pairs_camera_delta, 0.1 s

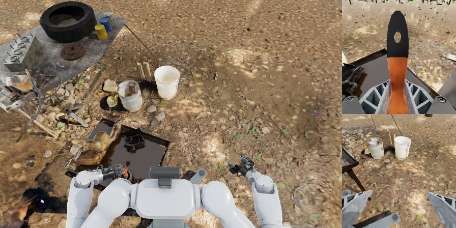R 388 279 1104, -27 -33 90, 94 -31 17, 82. L -286 342 1122, 74 -9 67, 49 75 -44, 18. Camera 1336, 0 -52 -86

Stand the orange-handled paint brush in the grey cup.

L: position x=-3 y=+14 z=+20 rotation rx=-0.3 ry=-0.2 rz=+0.2 grip=-18
